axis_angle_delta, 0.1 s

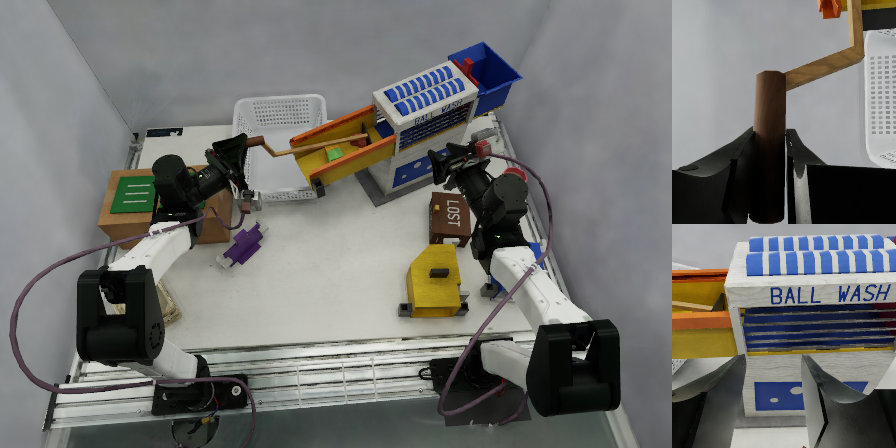R 399 -245 293, 94 32 14, 32 -95 6, 41. L 465 175 277, 62 -79 -1, 4 4 -100, 20. Camera -141 10 932, 51 -3 -86, -7 -100 -1

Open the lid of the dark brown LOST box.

right position: -1.7 -0.3 -2.8; rotation: -0.40 0.74 -0.54 16.8; gripper: 0.0
left position: 0.0 0.0 -1.2; rotation: 0.20 0.97 -0.15 2.6; gripper: 0.0
